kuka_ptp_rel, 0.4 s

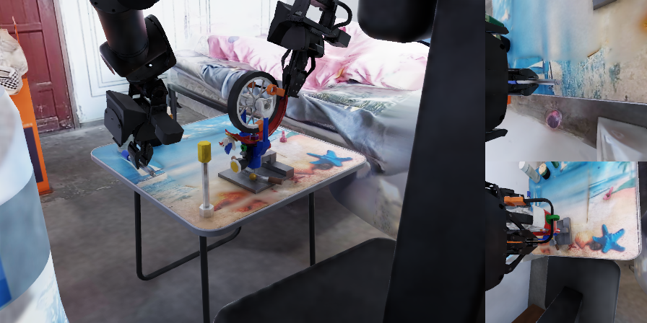R joints -76 -44 95 -131 105 -64 0, 291 -55 219, 0 36 -93, -100 3 1, 5. L joints -69 25 -116 -55 -52 -28 -29, 540 206 38, 29 2 -96, 3 100 3, 12. Camera -349 657 461, 69 -61 -40, -66 -75 0

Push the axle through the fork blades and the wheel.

R: GRIP(0.0)
L: PTP_REL {A1 1.27, A2 4.85, A3 2.07, A4 -10.24, A5 2.89, A6 6.50, A7 -7.80}
L: GRIP(0.0)
